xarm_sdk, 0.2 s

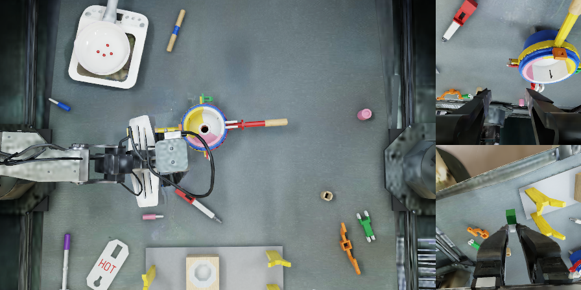R -249 -182 126, 1 7 -100, 28 96 8, 10. L 18 74 146, 4 -61 -79, 99 13 -4, 38. Camera 0 7 849, 7 0 -100, 0 -100 0
right.set_servo_cartesian([-249.0, -181.7, 126.1, 175.7, -0.4, 163.9])
right.set_gripper_position(140)
left.set_servo_cartesian([18.1, 73.9, 146.4, -177.0, 37.4, 99.1])
left.set_gripper_position(535)

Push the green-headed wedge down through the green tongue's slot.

right.set_servo_cartesian([-235.2, -152.4, 145.9, 178.8, -11.0, 144.1])
right.set_gripper_position(0)
left.set_servo_cartesian([-29.1, 53.4, 158.4, -160.3, 54.7, 108.5])
left.set_gripper_position(541)
